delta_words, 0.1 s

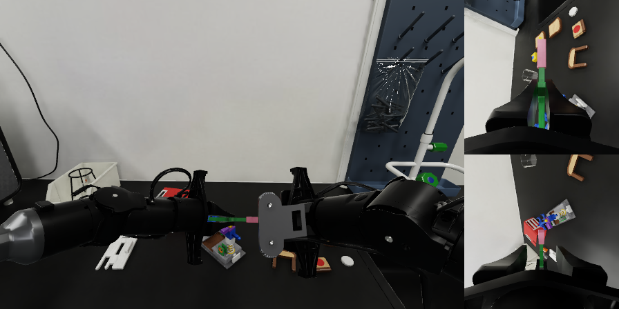R 87 268 326, -34 60 73, -1 77 -64, 41. L -9 297 363, 71 45 54, -1 78 -63, 8. Camera 531, 0 39 92, 100 0 0

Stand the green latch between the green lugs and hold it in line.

R open 1 L right 0 close 8
